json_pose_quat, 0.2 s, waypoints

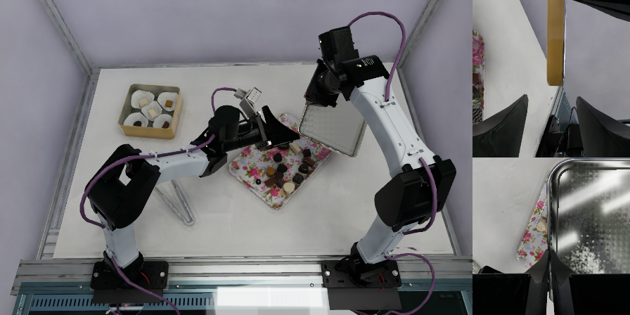R 397 -176 242, 58 11 -81, -28 -90 -33, 2. L 310 -126 197, 35 -93 -11, -36 -24 90, 50. Camera -171 0 948, 49 2 -87, 0 -100 -2
{"right": {"position": [0.397, -0.176, 0.242], "rotation": [0.117, -0.932, 0.186, -0.289], "gripper": 0.002}, "left": {"position": [0.310, -0.126, 0.197], "rotation": [0.616, 0.743, -0.028, 0.260], "gripper": 0.050}}

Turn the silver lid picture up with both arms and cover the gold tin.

{"right": {"position": [0.396, -0.176, 0.241], "rotation": [0.117, -0.932, 0.185, -0.288], "gripper": 0.000}, "left": {"position": [0.319, -0.139, 0.201], "rotation": [0.621, 0.736, -0.032, 0.270]}}
